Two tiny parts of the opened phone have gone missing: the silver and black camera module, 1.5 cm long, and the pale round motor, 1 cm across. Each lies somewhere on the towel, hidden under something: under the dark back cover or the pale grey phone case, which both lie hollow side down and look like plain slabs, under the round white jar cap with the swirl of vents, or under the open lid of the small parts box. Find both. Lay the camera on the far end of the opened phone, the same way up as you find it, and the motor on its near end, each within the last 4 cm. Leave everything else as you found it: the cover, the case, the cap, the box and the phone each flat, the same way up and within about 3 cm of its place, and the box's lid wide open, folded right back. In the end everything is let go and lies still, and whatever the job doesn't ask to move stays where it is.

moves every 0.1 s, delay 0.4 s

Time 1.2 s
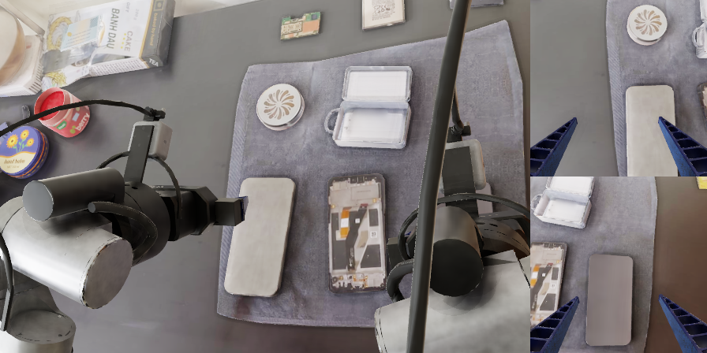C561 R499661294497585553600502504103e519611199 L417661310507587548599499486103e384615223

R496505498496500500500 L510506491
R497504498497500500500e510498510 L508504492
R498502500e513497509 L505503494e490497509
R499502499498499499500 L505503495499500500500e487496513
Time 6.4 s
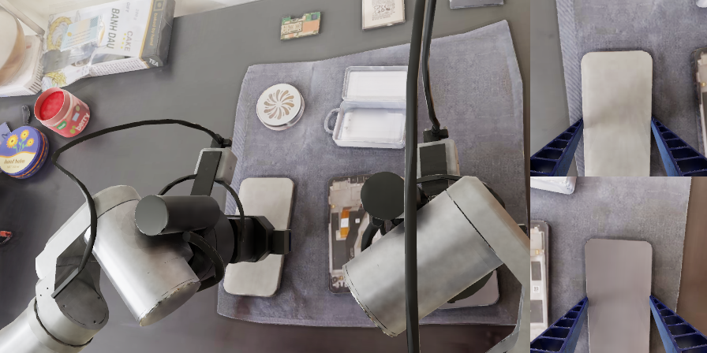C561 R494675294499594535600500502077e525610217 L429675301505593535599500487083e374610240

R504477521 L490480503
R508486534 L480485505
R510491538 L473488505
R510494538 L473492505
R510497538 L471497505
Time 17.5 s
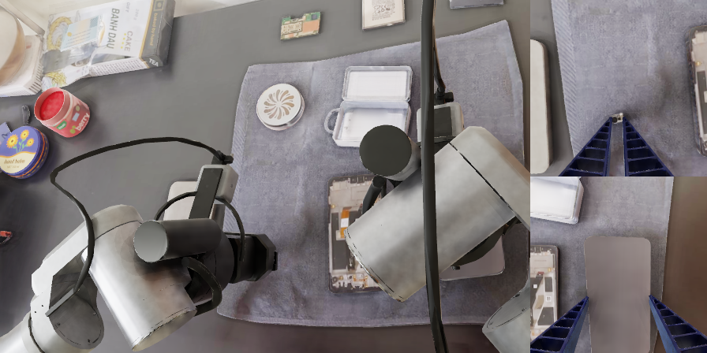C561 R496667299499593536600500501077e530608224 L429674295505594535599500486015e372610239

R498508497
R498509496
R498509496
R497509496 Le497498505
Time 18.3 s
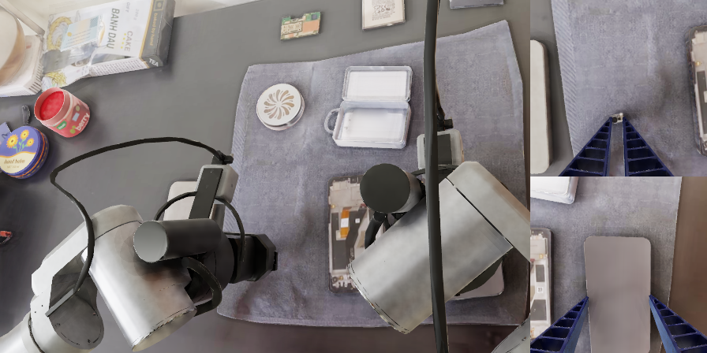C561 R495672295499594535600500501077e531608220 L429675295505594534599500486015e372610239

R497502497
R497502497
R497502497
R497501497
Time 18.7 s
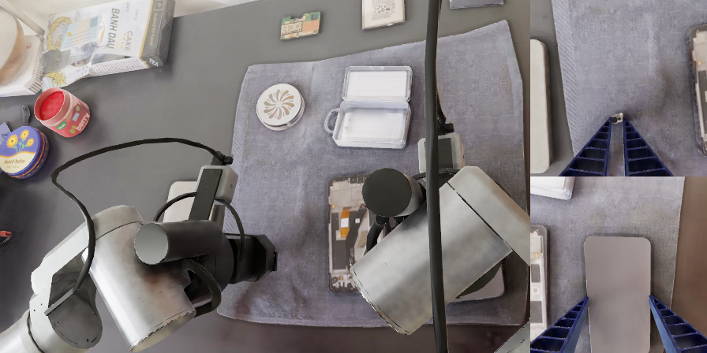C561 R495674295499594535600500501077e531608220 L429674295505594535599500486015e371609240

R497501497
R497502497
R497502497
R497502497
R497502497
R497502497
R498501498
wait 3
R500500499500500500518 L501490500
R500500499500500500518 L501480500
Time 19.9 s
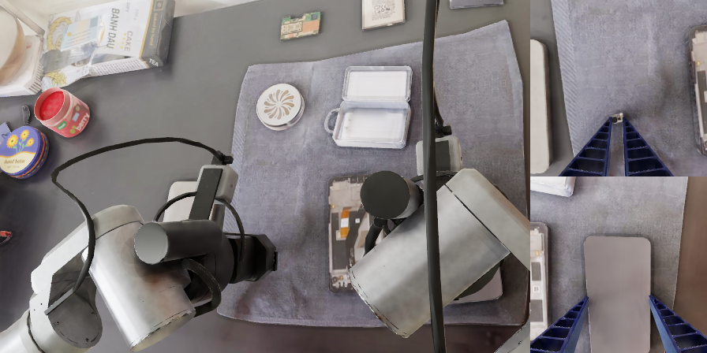C561 R495674294499594535600500502077e531608220 L429674295505594535599500486015e371609240

R500498499500500500512 L512478508500503499490
R500497500 L523482514500505500490
R500489501 L529488517501506500490
R501480503 L530495517500508500490
R502480507 L523499512500506501490
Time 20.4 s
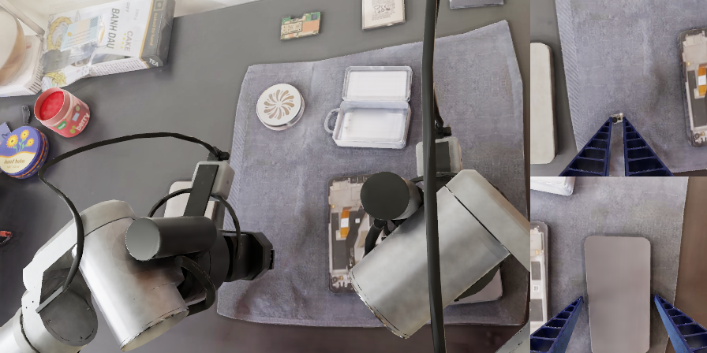C561 R495674294499594535600500502093e531608220 L430670295506594534599499484015e372609242

R508485520501503500480 L523499513501505501490
R512489531501506500480 L526501514500507500490e516489523
R513489534501506500489 L527500514500507500490e515487525
R512493532500506500478 L521501514501505501490
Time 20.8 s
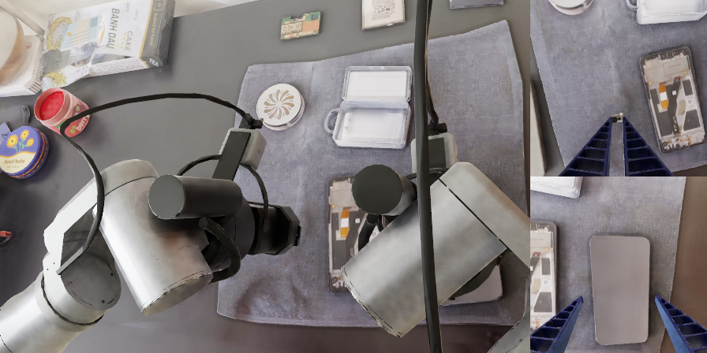C561 R494670293499594534600500502093e531608222 L442665301509594534597499475015e380607250

R513496536501507500479 L522502512500505501490
R513497537501507500489 L521503512500506501490
R509498523500504500500e501493519 L513502507500503500490
R508497520500503500481e502492517 L507505504500502500490e503491511
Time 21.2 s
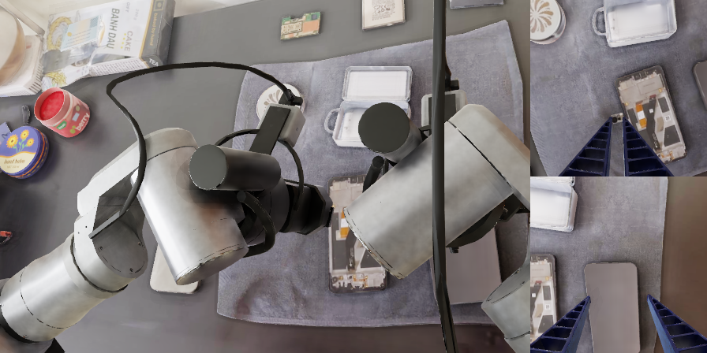C561 R498666304501594534600500496069e530607229 L452665307513593533594499466015e387603258

R509499522500504500481 L507506504e503490513
R508498523501504500490 L505505507501502502490
R507497519501504500500 L505505504
R506497515 L505504502500502500490
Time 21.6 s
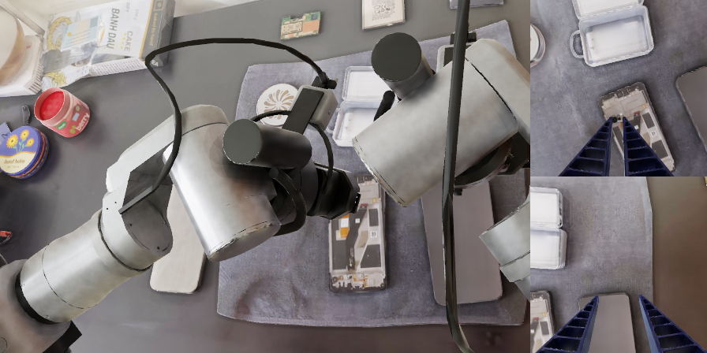C561 R502666315504594534599500489049e528604239 L460666310515593532592499460015e393601262

R504498511 L502503501
R503498509500502501491 L501505500e499493507
R502497509500502501491 L501506500e500493508
R503497510501502500495 L497506503
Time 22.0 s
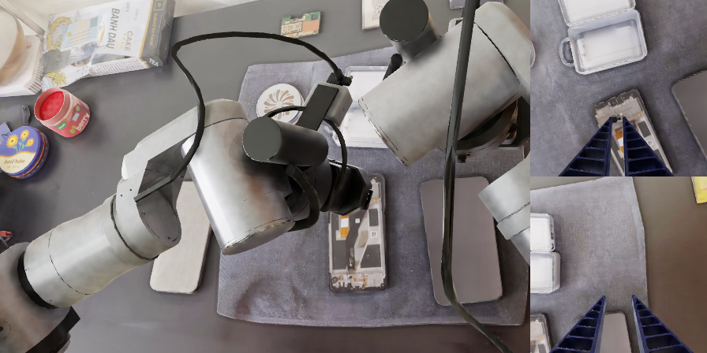C561 R505666323506594534599500485035e527602244 L463668312515593533591500458015e395598265

R502498509 L499506501
R503498508 L499506500
R503497508501502501500 L500506500
R502497507 L500506500e500495505
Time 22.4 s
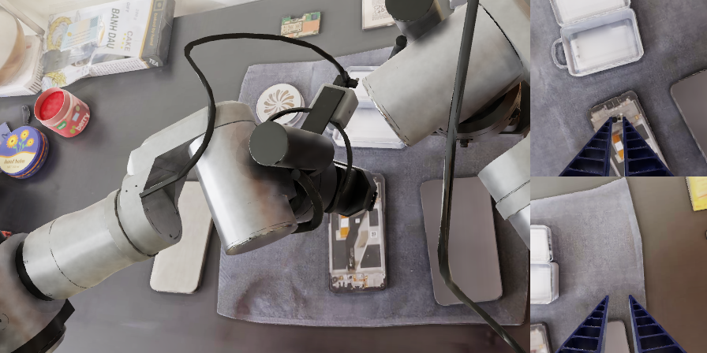C561 R506666326506594533599500483027e526601247 L464669312516593532590500457015e395597267

R501498505 L499504499e500494506
R500498503 L497501502
R500497503
R500497503
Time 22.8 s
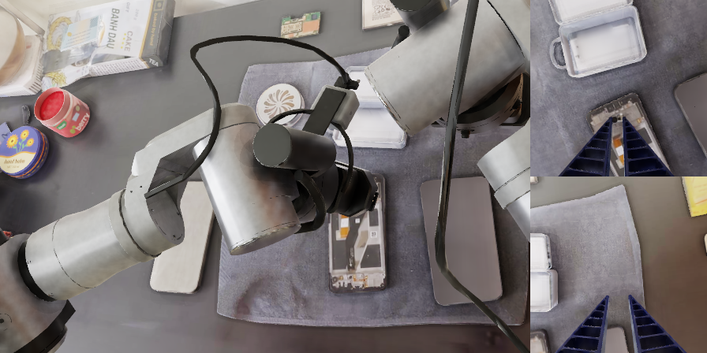C561 R507666328507594534598500482027e526600248 L464671313516593532590499457015e395597267

R500498502
R500498502
R501498502
R501498502
R501498502
R501498502
R501498502
R500498501
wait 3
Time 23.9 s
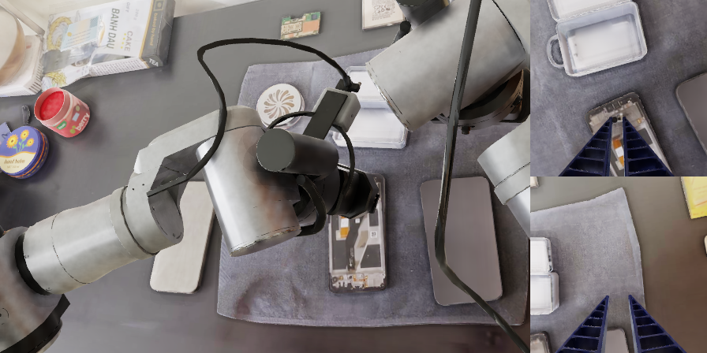C561 R507665329506594534598500481027e526600249 L464672313515593532590500457015e395595268

hold
L500499500500500500514
L500499500500500500513
L500498500500500500509
L501497500
R491501502 L498488499e495492508
R481501504 L496478498e491489510
R471502504 L483482498500498500515
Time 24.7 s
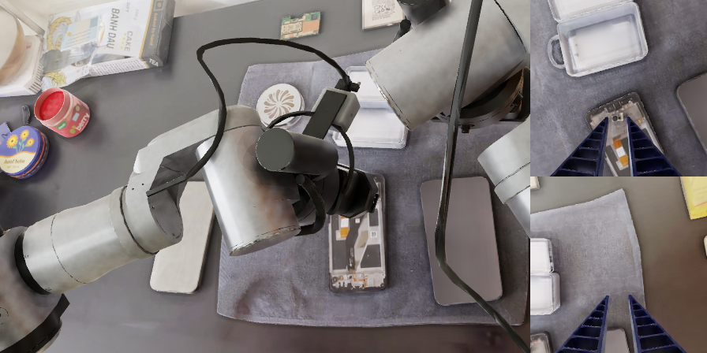C561 R507665329506594534598500481027e525600249 L463672313515593532590500457025e394595268

R467503504 L472490494500495499515
R472503504 L471496494500495500508
R475504503 L474498493500496500516
R474504503 L470498493500495499515
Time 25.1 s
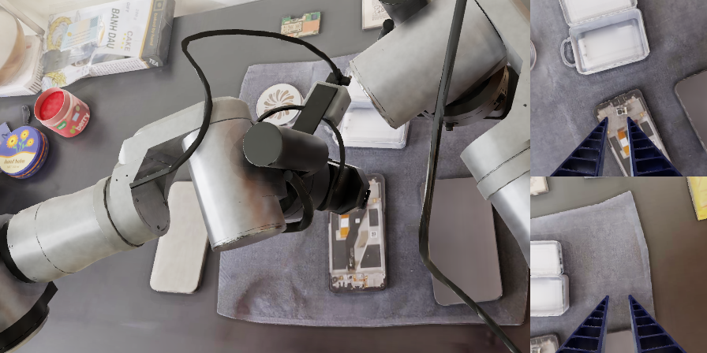C561 R502665330506594535598501480027e522600250 L461667313515593532591500458029e391593270

R472504503e487493512 L467500494500495500508
R480503503e493492511 L469499493500496500516
R488503502 L467499493500495500515
R490503501 L468499494500495500508e473503483
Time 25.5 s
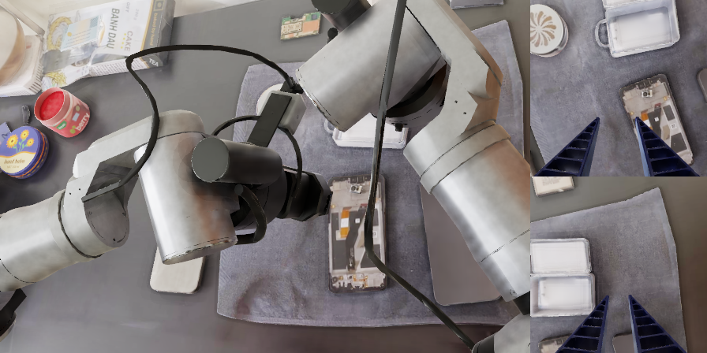C561 R490666332506594534598501480027e515600254 L449665310512593533594500465050e380593268

R492502500 L468499493501495499515e474503482
R497502499 L467499493500495499515
R500502499e506494505 L468499494500495500508
R499502499e507494506 L470499494501494499519
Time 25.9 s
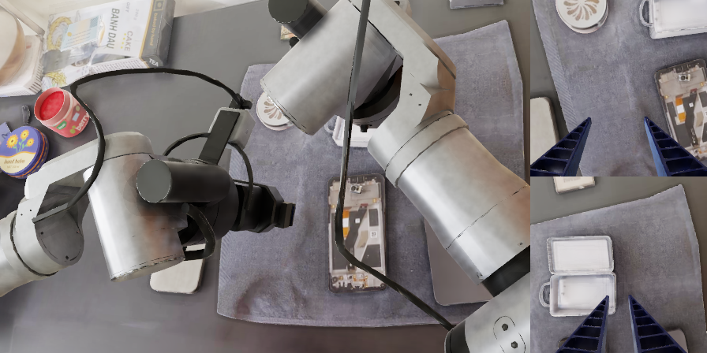C561 R483666334506594534598501480027e512598258 L434665308510594534596501472068e368593264

L468501493500494499518
R500502499 L468501493500494500510
R501502499 L473503495500497500500
R500501499 L479504495
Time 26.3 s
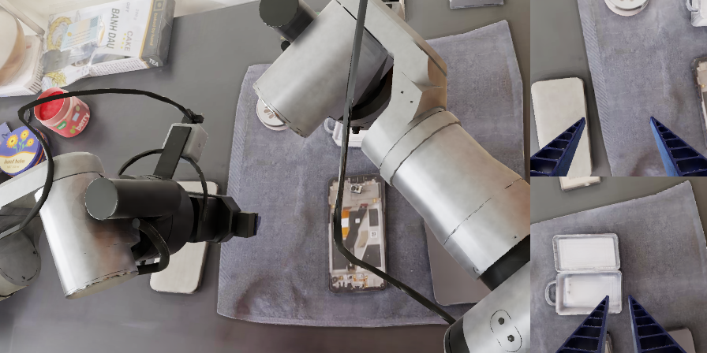C561 R481666334506594534598501480027e512597259 L420665305507593535598501479087e357592258

R500501499 L482504496e488498485
R500502499e505495504 L487504496e491500486
R500502498e506494505 L489503498500499499500
R502501499 L493501499
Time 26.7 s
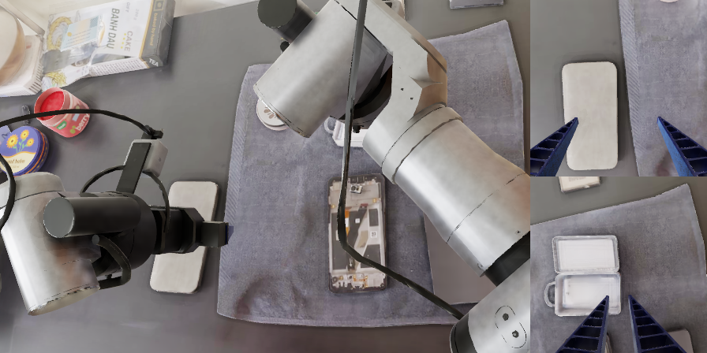C561 R481666334506594535598501480027e513596259 L408667303505593536599501485100e348589251

L495501499
L496501499
L495502499
L495502499
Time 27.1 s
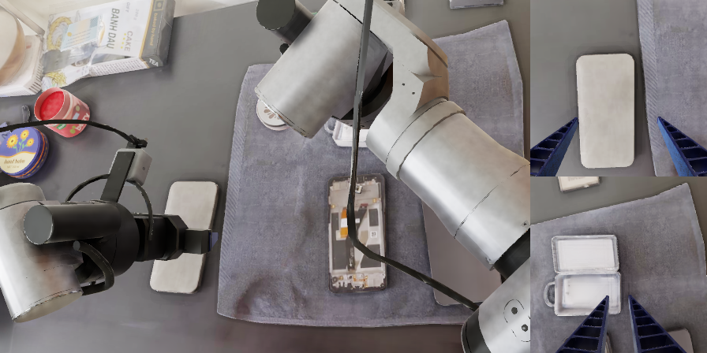C561 R482666334506594534598501480027e514595260 L402668302505593535599500485100e344588247

L494502498
L493503499
L496502499
Re502496504
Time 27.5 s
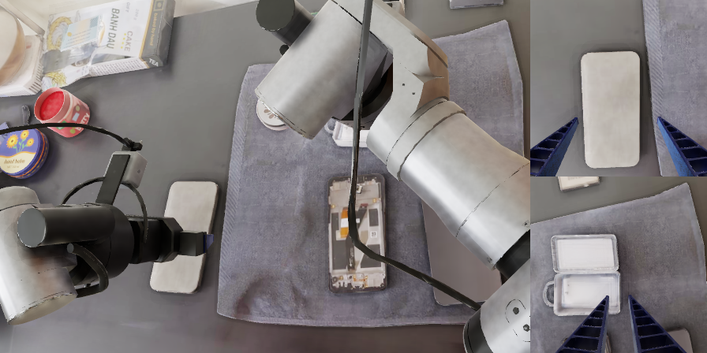C561 R482667333506594534598501480027e514595260 L400669301505593536599500485100e343587246

Re502496504
hold
hold
hold
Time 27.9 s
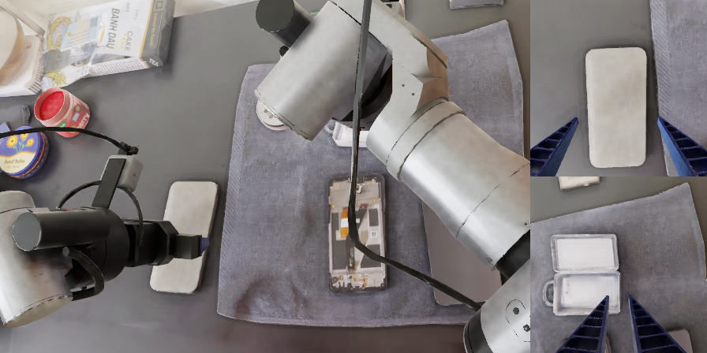C561 R482667333506594534598501480027e515595260 L398670301505593535599500485100e342586245

R500505503 L500504503
R500509505 L500507504
R500510504499499499500 L501508503
R501507503 L502506502
R500506501 L501505501
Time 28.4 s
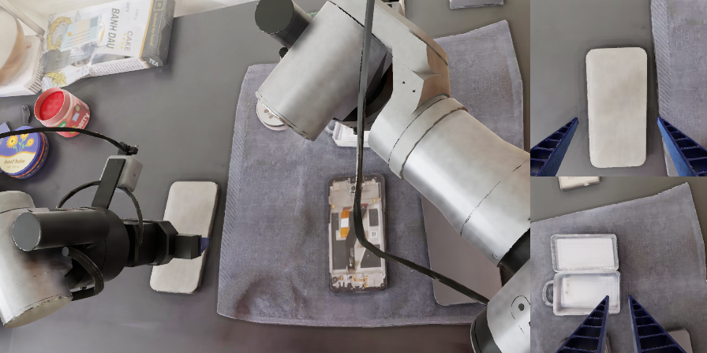C561 R482667334506594534598501481027e515594261 L398670301505593536599500485100e342587245

R500507499 L501505501
R499507499 L501505500
R500507499 L501506499
R500508499e502498502 L501506499
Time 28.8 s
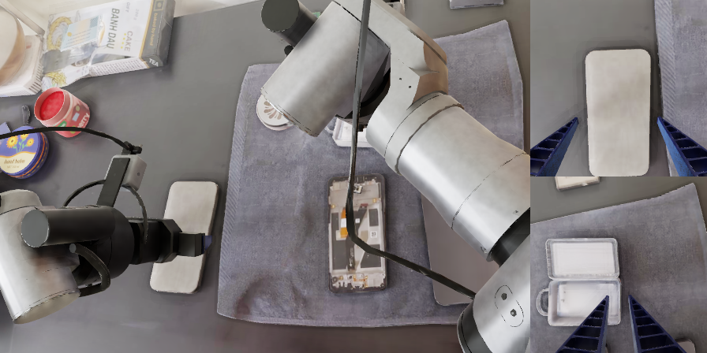C561 R482670336507594534598500481027e513593262 L398673302505593536599500486100e343588245

R500505499e503498502 L501504498
R502501500 L501502499
L501501499
L501501499
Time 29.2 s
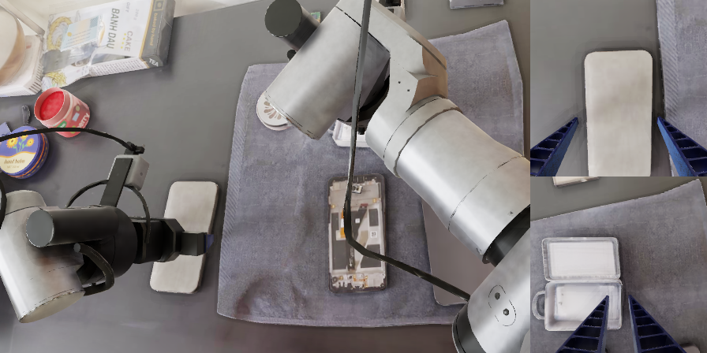C561 R481672336506594534598500481027e513594262 L398674303505593536599500486100e343588245

L502501499
L502501499
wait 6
R501500500500500500473 L500500500501500500473
R500500500500500500473 L500500500501500500473
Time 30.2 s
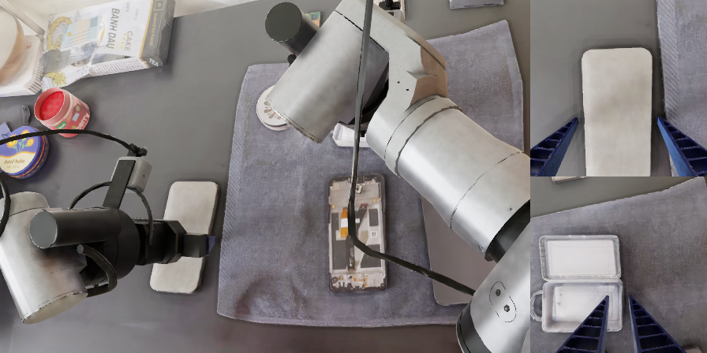C561 R481673335506594534598500482027e513593263 L398675302505593536599500486100e344589245

R500500500500500500488 L501500498500500500485
L501500498499500500492
L501500498499500500492
L501500499500500499492
R500492499 L501490499
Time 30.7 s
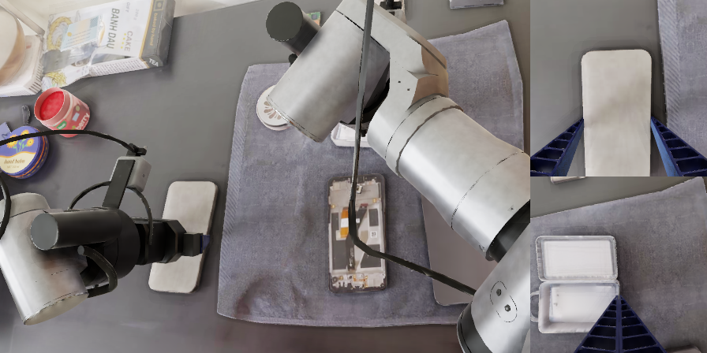C561 R482673336507594534598500481002e513593263 L398675303505593537599501486083e344589245

R501484499 L500480499
R507483500 L513477500
R513485501 L527479499
R511490500 L525486499
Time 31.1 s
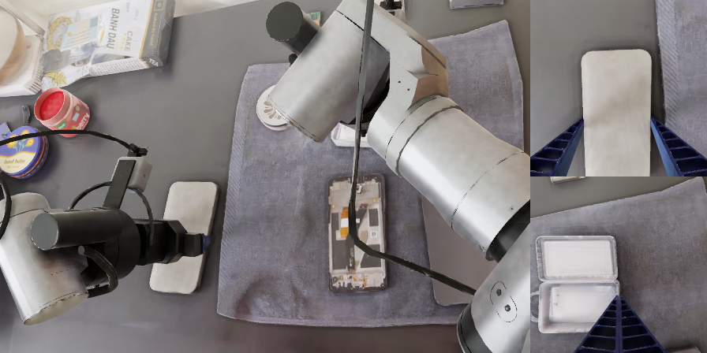C561 R482673335507594534598499481002e514593263 L398674302505593536599500485083e344589245

R514493499 L525494498
R520494498 L531499497
R524495498 L534500497
R522497498 L530500498
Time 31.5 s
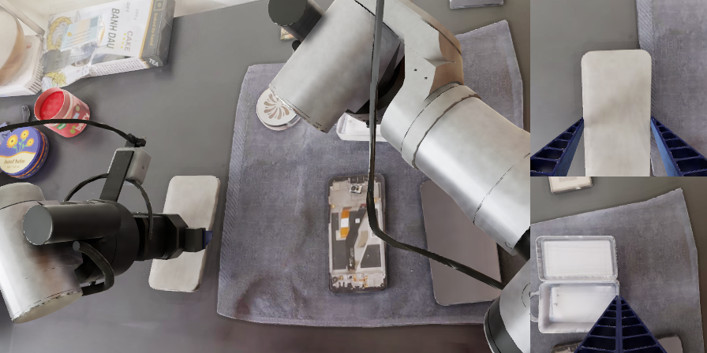C561 R486667335507594534598499482002e518592262 L404667302505593536599500486083e346589248

R523498498 L529500497e528516506
R521499499 L527500497e526514504
R510499500 L514500499
R509499500 L508505500
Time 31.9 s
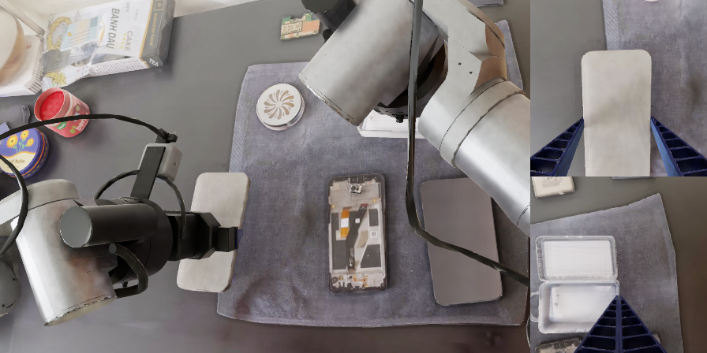C561 R494665334507594534598499482002e524592260 L416666301506593536599500486083e354594251

R512498500 L508510499
R514498500 L510511498
R509498500 L507508500
R505499500 L504504500
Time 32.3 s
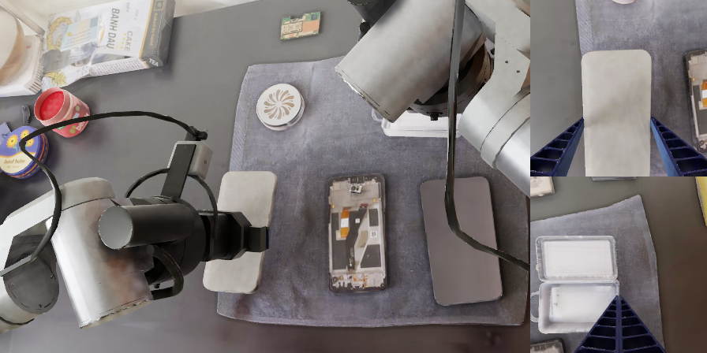C561 R501665333507594534598499482002e529591258 L425666300506593536599500485083e362599253

R504499501 L502504500
R504499501 L501506500
R505498501 L500507500
R505498500 L500507499
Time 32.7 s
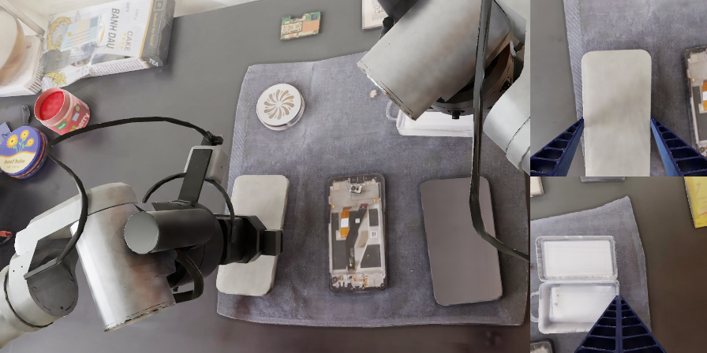C561 R506665332507594534598499482002e532591257 L428670300505593536599500485083e365600253

R505498501 L500507499
R505499501 L500506499
R503499501 L500503499
hold
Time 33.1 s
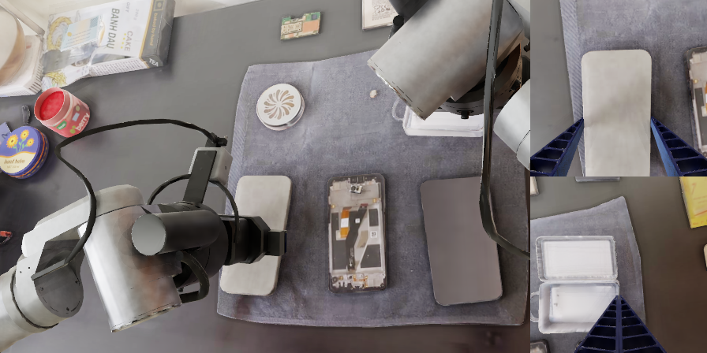C561 R507665332507594534598499482002e533591256 L429672300506593537599500486083e366601253

R499498502
R499498502
hold
hold
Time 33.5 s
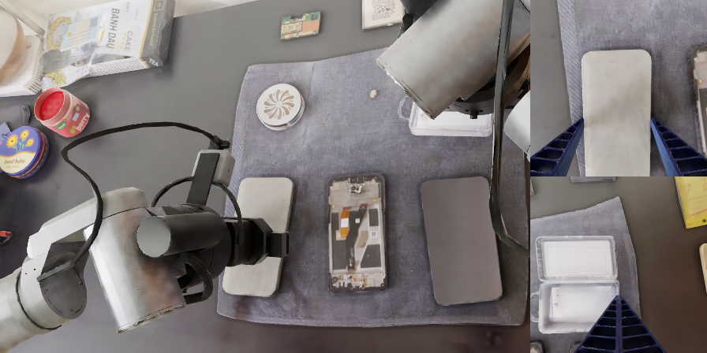C561 R509665332507594534598499482002e534590255 L429674300505593536599500486083e366601252

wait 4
R500504500 L500500500500499500516
R500509500 L500500500500499500516
R501512499 L499499500499500501511
R501513497 L499498500
R500513497 L499489501
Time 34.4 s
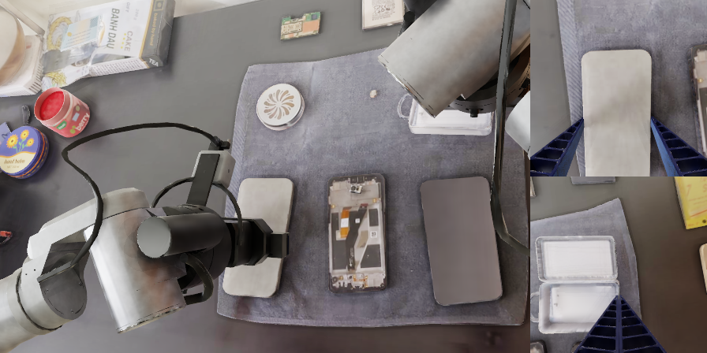C561 R509665333507594534598500481002e534591255 L429674300506593536599500486085e366601252

R500512497 L498480501
R500511497 L489473504
R501510497 L482473504
R500508496 L483480504
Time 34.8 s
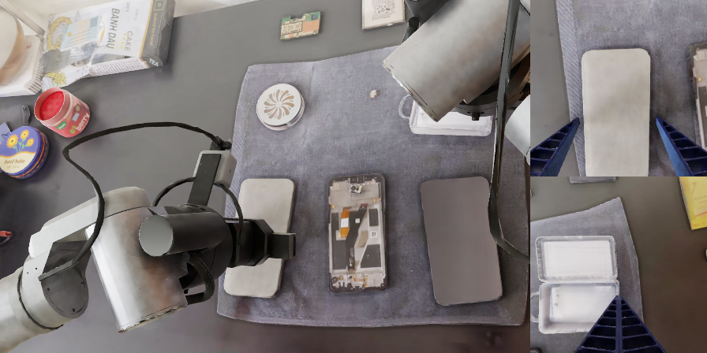C561 R509668333506594535598501481002e533591255 L429673299505593535599500486097e366601253

R501505497 L486485502
R500504497 L484489501
R500503497 L485490501
R500503497 L488492501
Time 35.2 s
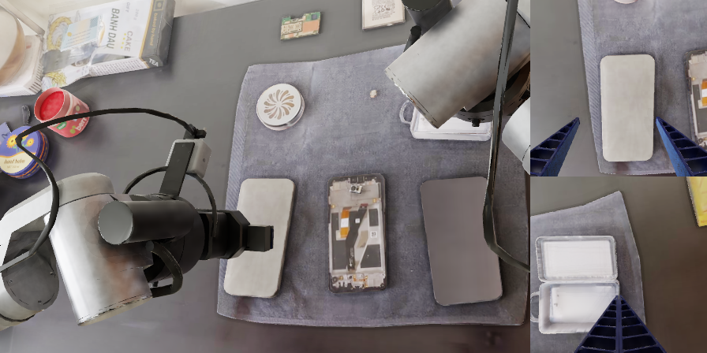C561 R509671333506594535598500481002e532592255 L424664300505593535599500486097e362598254

R500503497 L490493501
R500503498 L493496501
R500503498 L494497501
R500502498 L494496500e492491502
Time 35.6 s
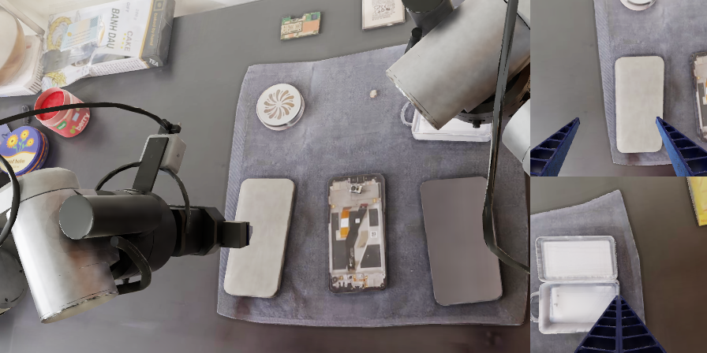C561 R509672333506594535598500481002e532592255 L419660300505593536599500486097e357595253

R500501498 L494495501e491490503
R500502499 L494495501
R500502499 L494496501
R500501499 L496497501
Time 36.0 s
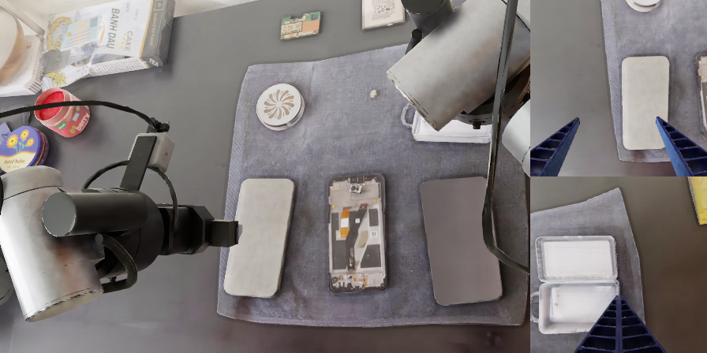C561 R509672333506594534598500481002e532592255 L416658300505593535599500486097e354593253

L498498501
hold
hold
hold
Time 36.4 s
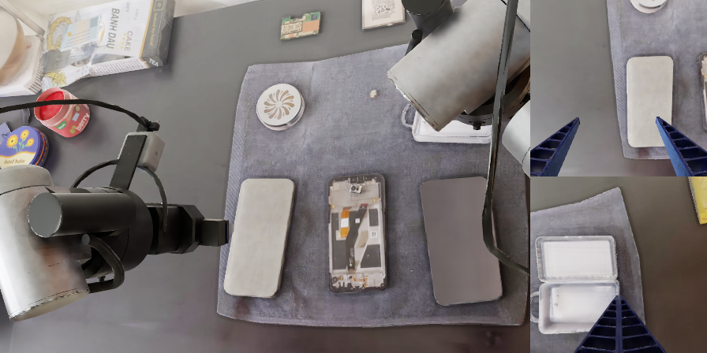C561 R509672333506594534598500481002e532592255 L414657300505593535599500486097e352591254

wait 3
R500500500500500500522
R500500500500500500522
R500499500500500500514
R500498500
R497487501
